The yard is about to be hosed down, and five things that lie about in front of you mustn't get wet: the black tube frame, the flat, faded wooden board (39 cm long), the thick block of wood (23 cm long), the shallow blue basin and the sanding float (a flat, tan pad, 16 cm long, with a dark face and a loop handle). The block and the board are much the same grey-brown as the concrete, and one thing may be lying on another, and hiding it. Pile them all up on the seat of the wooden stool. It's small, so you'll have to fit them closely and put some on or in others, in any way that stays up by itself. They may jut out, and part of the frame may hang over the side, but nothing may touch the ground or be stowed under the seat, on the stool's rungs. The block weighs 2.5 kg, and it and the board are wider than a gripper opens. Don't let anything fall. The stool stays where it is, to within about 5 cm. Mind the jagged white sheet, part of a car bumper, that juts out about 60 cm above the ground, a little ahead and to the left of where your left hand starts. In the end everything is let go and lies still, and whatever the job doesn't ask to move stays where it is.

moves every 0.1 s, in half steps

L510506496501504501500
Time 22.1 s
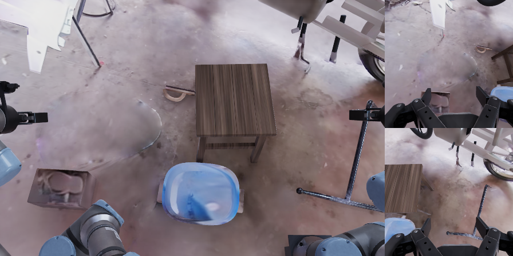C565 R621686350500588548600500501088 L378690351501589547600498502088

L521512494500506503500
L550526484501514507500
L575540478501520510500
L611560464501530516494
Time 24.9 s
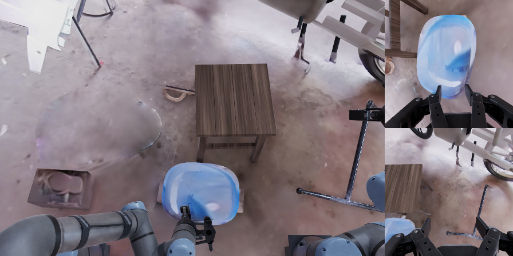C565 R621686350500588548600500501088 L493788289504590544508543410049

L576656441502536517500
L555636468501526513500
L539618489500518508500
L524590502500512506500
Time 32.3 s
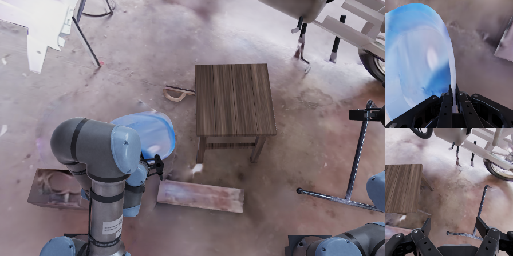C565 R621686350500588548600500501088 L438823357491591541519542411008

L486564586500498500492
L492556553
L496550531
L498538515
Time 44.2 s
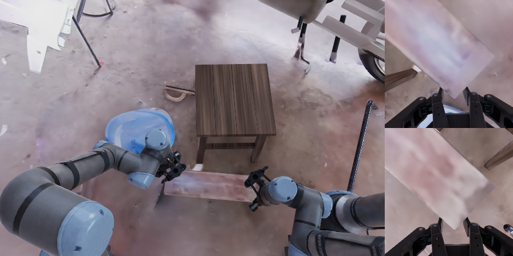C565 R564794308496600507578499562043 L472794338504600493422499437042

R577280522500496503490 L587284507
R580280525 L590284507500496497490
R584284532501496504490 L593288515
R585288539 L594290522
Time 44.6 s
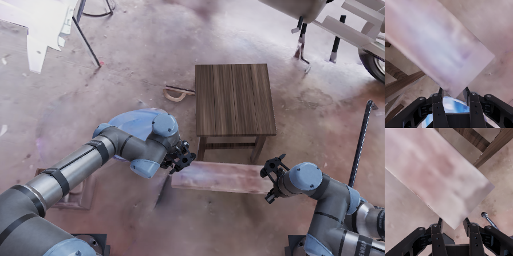C565 R573769311496600506577499564042 L481770341504600493423499436042

R587298550501496504490 L596298534500496497490
R589306562 L599304545
R586324584501496501490 L595322568
R583342603 L593340586500496497490
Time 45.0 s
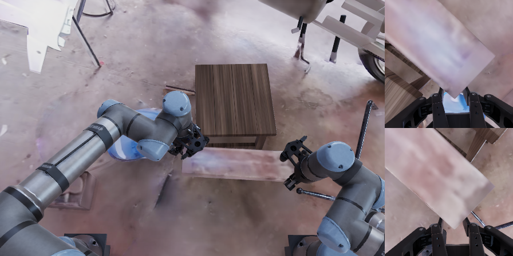C565 R583749317495600506576500564042 L490749345505600494424499435042

R575370629501496501490 L586370611
R569392649 L578392629
R556422671500496503490 L567422653499496499490
R547444687 L558444669
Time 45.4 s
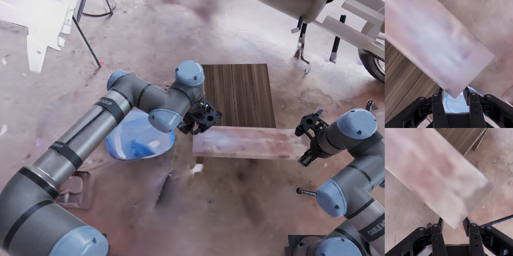C565 R593733335496600506576499565042 L500733362505600494425499434042

R535468707501496504490 L546466686
R526484718 L538484698499496499490
R520496726503496503490 L534496705
R516504730 L529502709
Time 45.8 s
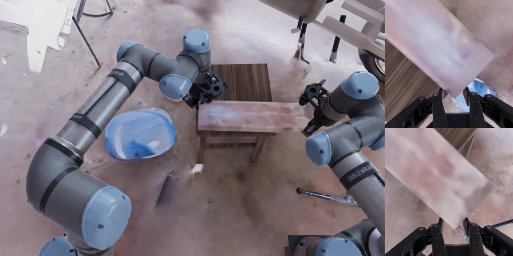C565 R598730357495600506575500566042 L505730382505600493426499433042

R513508727501496501490 L527508706500496497490
R512510723 L525510702
R508516704500496503490 L523516685
R506522687 L523522669
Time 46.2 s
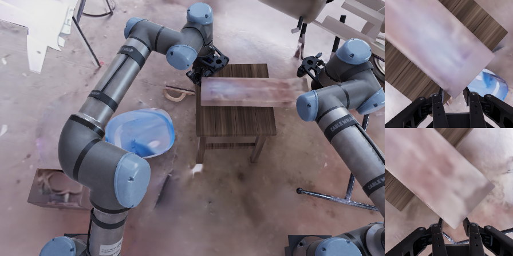C565 R601732386495600506574500567041 L507732410505600493427499432042

R505526656 L520526640
R501528632503496503490 L519528615
R499528596 L515530581499498499490
R497526568 L512528557
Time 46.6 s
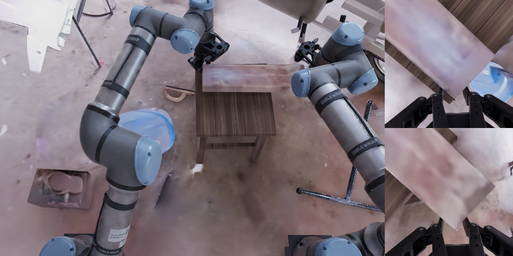C565 R602735401495600506573500568041 L509735425505600494427499432041

R495526542 L509528533
R493524525 L508528517
R494520514 L505524509
R493516507 L503520503
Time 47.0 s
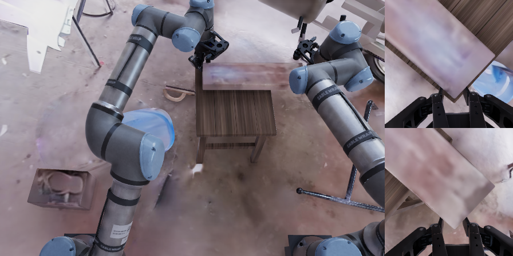C565 R603739406495600506573499568041 L509738429505600493427499431041

R494512503 L503514500
R494510500 L503512500
R496506498500500503525 L500506500501500499525
R497504500499500501525 L500500500501500499525
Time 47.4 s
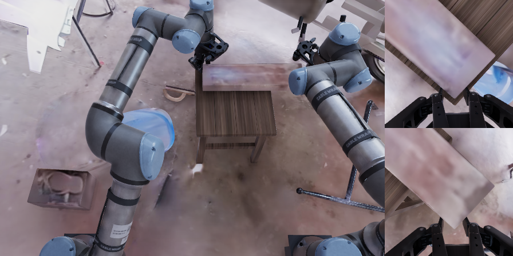C565 R603740406494600507573500568041 L509741429505600493428499431041

R500502497499500501525 L497496503501500499525
R503502494499500501526 L494494505501500499525
R506496492500500500525 L491492508500500500523
R507494490500500500508 L488488508500500500508
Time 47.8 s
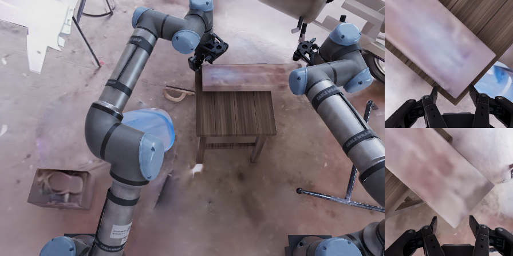C565 R603740406494600506573500568066 L509741430506600493427500431066

R506494492 L490488507
R505494493 L491494505
R503496494 L494498503
R502496496 L496498501
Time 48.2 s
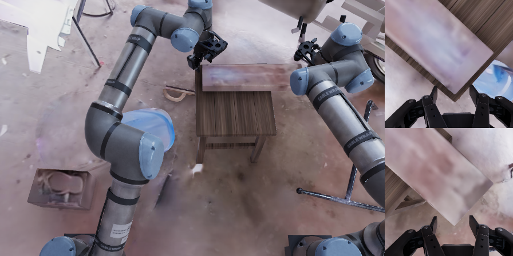C565 R603740406494600506573500568066 L508739430506600493427500431066

R502498496 L496500501
R502498496
hold
hold
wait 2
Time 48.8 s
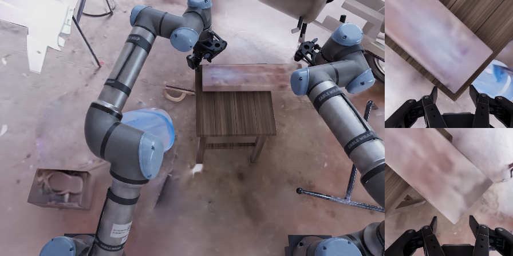C565 R604739405494600506573500568066 L508739431506600493427499431066

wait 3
R499492501 L500492500
R499482501 L500482500
R490464498500498500500 L496466496
R482448495 L491452490500498500500
R455436484503492503500 L472444469500494500500
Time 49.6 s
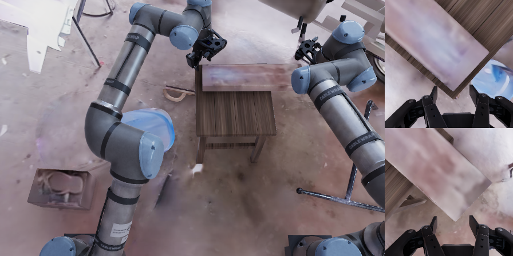C565 R603736405494600506573500569066 L507737430506600493428499431066

R430430474503490506500 L454440453501488499500
R391436459502484509500 L424446423501480499500
R358446446504478510500 L401460398501476499500
R327460433504474513500 L377478374501470499500
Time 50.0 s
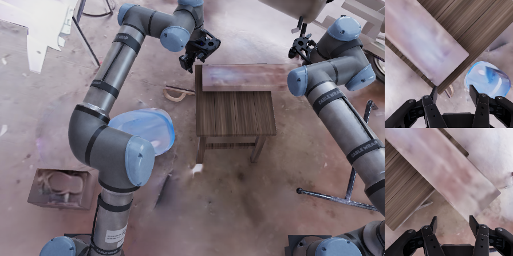C565 R594729401491599507569501572066 L501731424506600493431499427066

R305474421505470514500 L360494357501466499500
R291482415505468514500 L349504345501464499500
R284486413506468516500 L343512338501462499500
R280488411505468517500 L341516333501460499500
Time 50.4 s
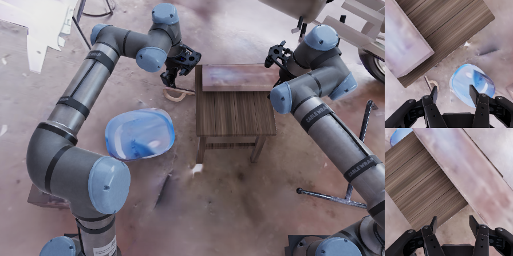C565 R571726392485599507559504580066 L484731408507600494442499418066

R279488410505468517500 L340518332500460497500
R277488408505466517500 L340518332500460497500
R277488408505466517500 L341518333502460496500
R277492408506466516500 L340518335503460497500
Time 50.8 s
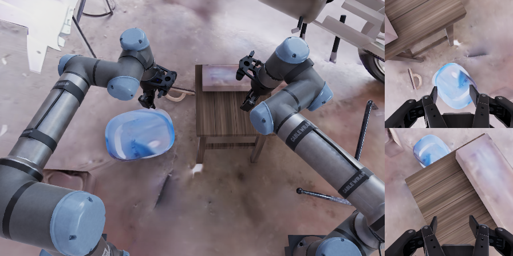C565 R541725380476597506546506589066 L462733385509599496458500409066

R277494408506466516500 L340518335501460499500
R277506411506466516500 L340522337501460499500
R280518414504466516500 L340524340501462499500
R283538420504466516500 L338532350501462499500
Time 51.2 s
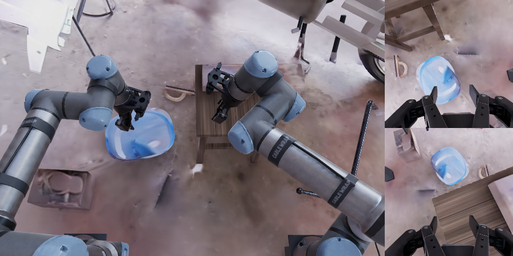C565 R514725370469595505532506594066 L442735366510599498474500404066

R284554424504468516500 L335540359501462499500
R285570431504468516500 L330554374501462499500
R286582436505468517500 L324566388500460497500
R288592437505466517500 L319578400500460497500
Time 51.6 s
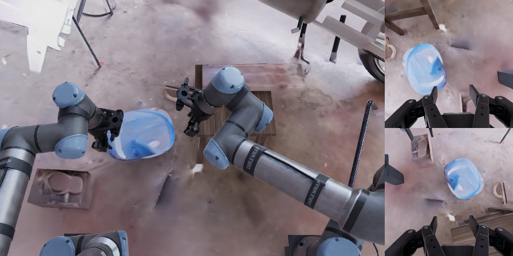C565 R489732361462593501519506598066 L421741350511599499490500401066

R289598439506466516500 L316588411500460497500
R289602439506466516500 L312592417501460499500
R289604439506466516500 L311596421501460499500
R289604439505466517500 L309596423501460499500
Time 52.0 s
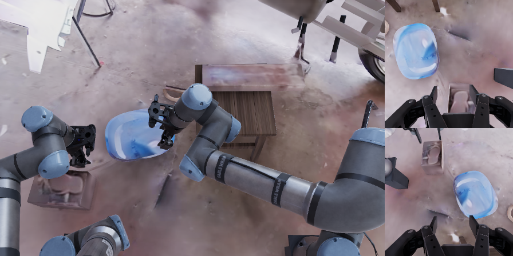C565 R464744354456590498505505600066 L399752340512599501506500400066

R289604439505466517500 L309598423501462499500
R289606439505466517500 L309598423501462499500
R289606439505468517500 L309598423501462499500
R290608443505468514500 L309598423501460499500
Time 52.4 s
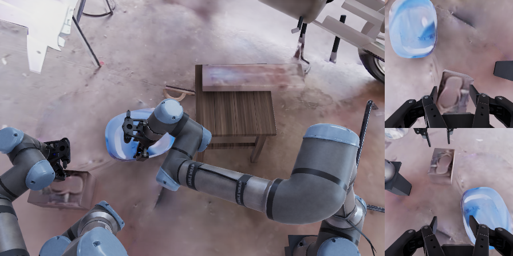C565 R442755348452587494492503600066 L378763333512599503520501402066

R290610446505468514500 L309598423500460500500
R292616454505466514500 L308598421500460500500
R296620462505466517500 L307598422499460499500
R299626473505466517500 L307598422499462499500
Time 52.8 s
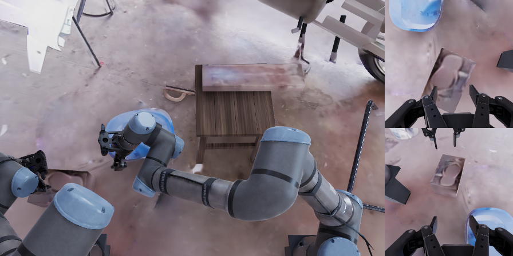C565 R417768342448584488479500598066 L355774324512599505536501407066

R301632482505466517500 L307598422500462497500
R315636488505468514500 L321602426501464499500
R326640491505470514500 L332604432500466500500
R356642494505476512500 L358608443500472500500
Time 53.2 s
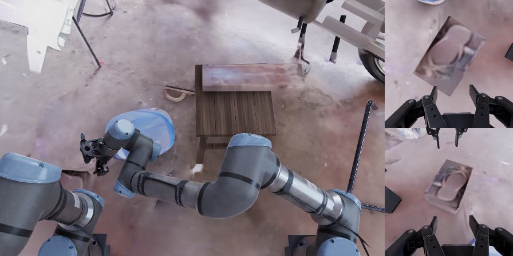C565 R391786340444581482464496593066 L330788314512599507552500415066

R381642495504480510500 L383612453500476500500
R417630498501486507500 L418606467500484500500
R443618498501490504500 L444600478500490500500
R468594497500494503500 L469580487500494500500
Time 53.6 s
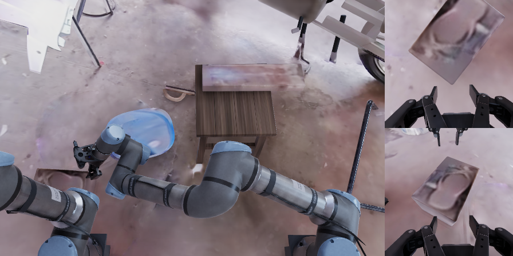C565 R380801340442579479458493591066 L319801310512599508558500419066

R482574498 L483562494
R490548498 L492540497
R496530498 L496524498
R497516500 L499512499
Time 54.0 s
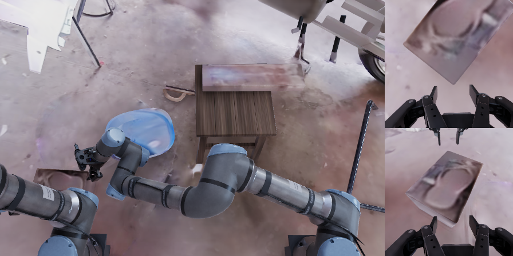C565 R378808340442579478457493590066 L318807309512599508559500419066

R499510499 L499506499
R499506499
R499504499
R499504499
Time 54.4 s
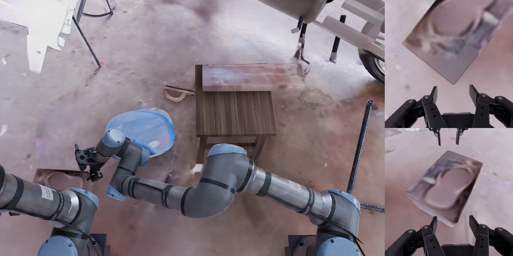C565 R378808340442579478457493590066 L317807309512599508559500420066

R499504499
R499504499
hold
hold
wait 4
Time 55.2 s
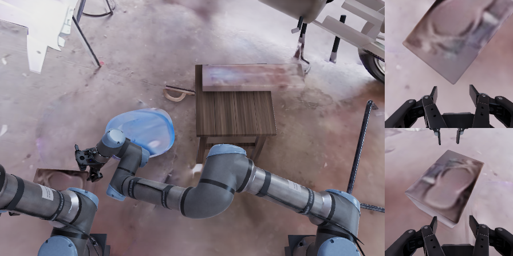C565 R378809339442579478457493590066 L317807309512599508559500420066

hold
R506510503 L503512506
R507522505 L504522510
R507540505 L505540512
R507558502 L507556510
R503570500 L508568509
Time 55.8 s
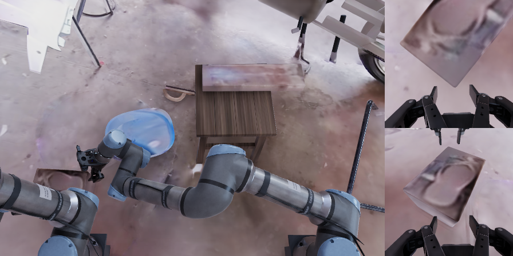C565 R378812340442579478457493590066 L318811310512599508559500419066

R497574497 L508574509
R493566495 L510568507
R490560493 L511560509
R492544491500502500486 L511544509500502500486
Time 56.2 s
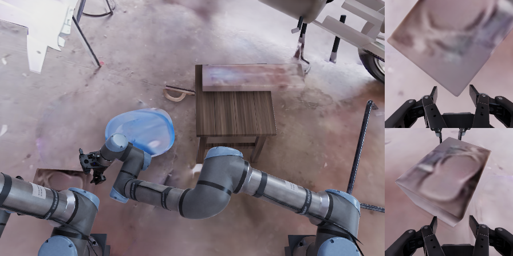C565 R378820339442579478457493590066 L319818311512599508559500419066

R492530491500502500486 L511530509500502500486
R495518494500502500479 L508518506500502500479
R497510497500502500479 L505512506500500500479
R499504499500502500488 L503506503500500500489
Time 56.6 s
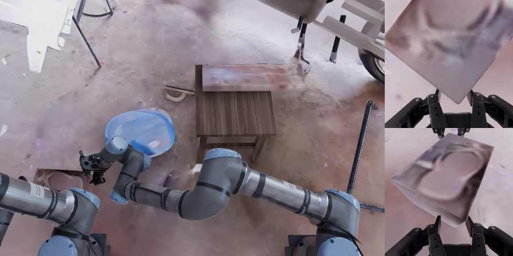C565 R377823338442579479458493590050 L320821312511599508559500419049

R499502499500500500493 L501504501500500500493
hold
hold
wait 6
R499500499500500500495 L501502501500500500495
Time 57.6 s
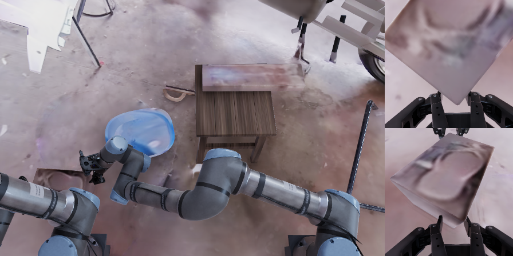C565 R377823338442579479458493590045 L320822312511599508559500419045

R499498499500500500495 L504502502500500500495
R497496497500500500489 L504502502500500500489
R496494496500500500489 L504500502500500500489
R493488495500500500483 L507500502501500499482
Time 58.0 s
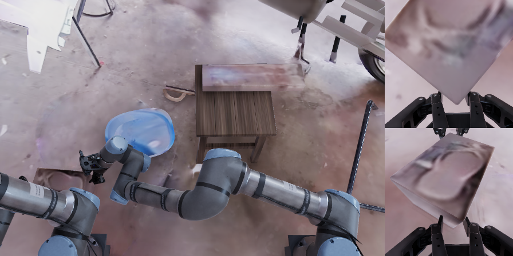C565 R377823339442579479458493590043 L319822312511599508559500419043

R490484493500500500484 L508500503501500499483
R489476494500500500460 L508496503501500499460
R489470494500500500460 L508490503501500499460
R489460494500500500460 L508480503500500497460
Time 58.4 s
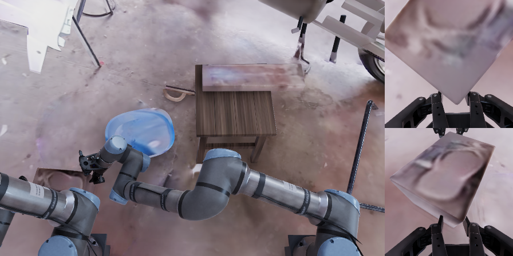C565 R377823339443579479458494590042 L319822312510599508559500419043

R488450492 L508472503
R488442492 L507466502
R488438492 L507464502
R489444491 L508468503
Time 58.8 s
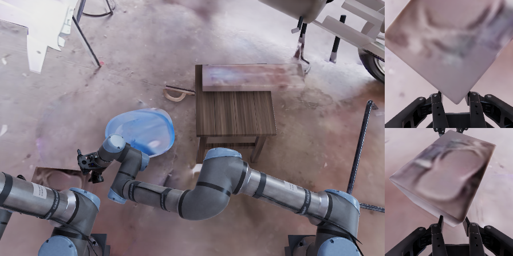C565 R377820339444580479458494591042 L319818312511599508559500419043

R489448491 L510474502
R489458491 L510482502
R489464491 L510488502
R488470492 L508494500
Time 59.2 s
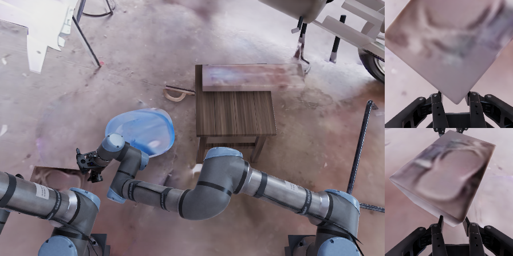C565 R377817339444580479458494591042 L319815312511599508559500419043

R488474492 L507498502
R488474492 L507500502
R488476492 L508500503
R488476492 L508500503
R488476492 L508500503
R488476492 L507500502
R488476492 L508500500
R488476492 L508500500
R488476492 L508500500
R488476492 L508500500
R488476492 L508500500
R490470493 L511496503
R490462493 L515492505
R494452497 L518480508
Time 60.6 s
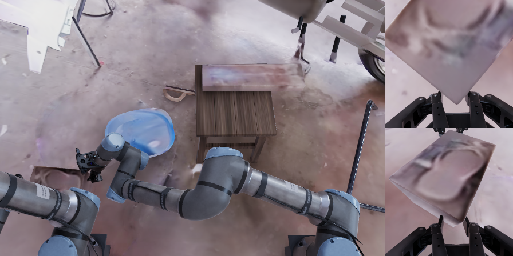C565 R377816339444580479458494591042 L319814312511599508559500419043

R496442501 L522470512
R501428507 L525454518
R505416514 L529442522
R510400520 L534426528501498499490
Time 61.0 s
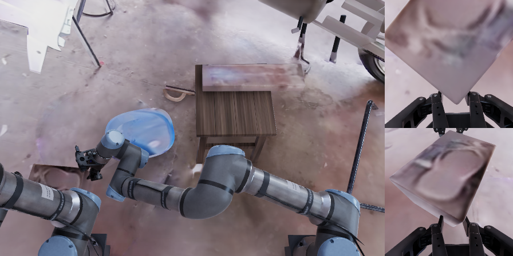C565 R378812340444580479458494591042 L320810313510599508559500419043

R516388526500496506490 L540412534
R520374531501496504490 L545398537
R525364534501496504490 L549388539502498496490
R531358531 L555382539
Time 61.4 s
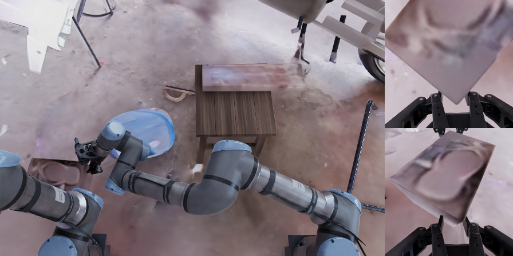C565 R381801344444580479457494590042 L323800316510599508559500420043

R537354531 L559378538502498496490
R543356529 L565378535
R547356525501496504490 L568378533
R553358522 L572378529501496499490
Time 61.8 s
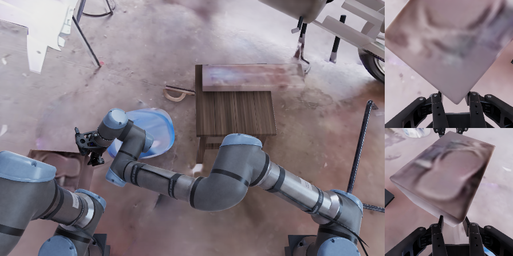C565 R387784348444580479457494590042 L330783321511599508560500420043

R557358521 L578378526
R562360517 L581378523
R565362514498496504490 L584380521
R566362513 L586380519
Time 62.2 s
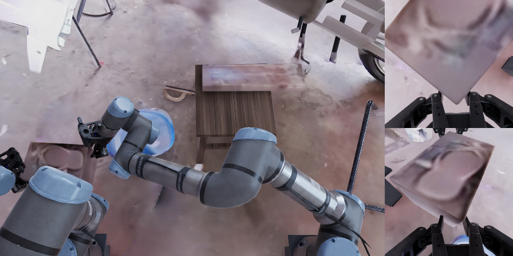C565 R395770351444580478456493589041 L338769323510599508561500421043

R569364513 L587380518500498497490
R572366513 L590384518
R575370510500496503490 L594386517
R579374512 L598390516501498499490
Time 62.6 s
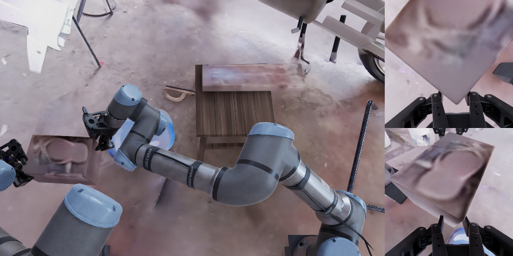C565 R404756354444580477455494589041 L347755325511599508562500421043

R583378511 L601394516
R589384511 L607398516503498497490
R593388510500496503490 L611402515
R599394510 L617408515503496497490
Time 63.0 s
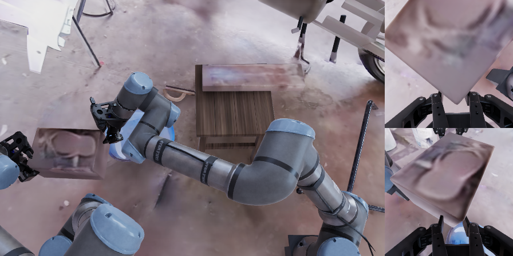C565 R415743356444580477454494589041 L358743327511599508562500422042

R604400510 L621412514
R607406510 L624416514
R611410509500496503490 L627418514
R614412509 L630420514
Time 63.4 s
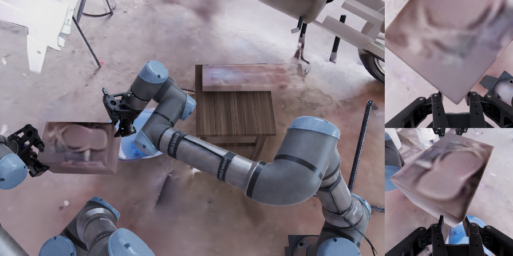C565 R428733358445580476453494588041 L372733328511599509564500423042

R614414509 L630422514
R616418511 L631426515501498499490
R617420512501496504490 L632428517
R618428516 L635434520
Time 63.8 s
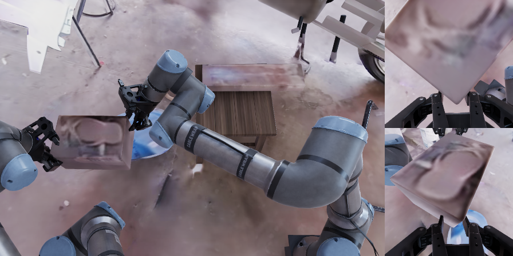C565 R442725360445580476452494588041 L386725330511599509564500423042

R618432519 L635440523501496499490
R621440522 L638446526
R621446525500496503490 L636452527
R623454528 L639460533
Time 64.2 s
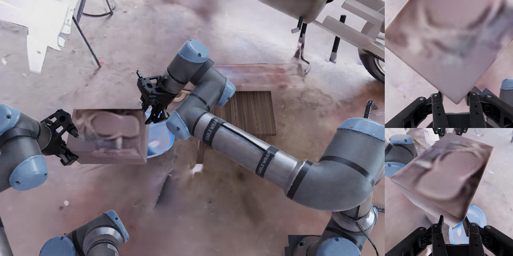C565 R457719363445580475451493587041 L401718332511599509565500424042

R625460532 L640466537
R620466533 L636472538501498499490
R616472535501496501490 L631476540
R605476531 L620480536
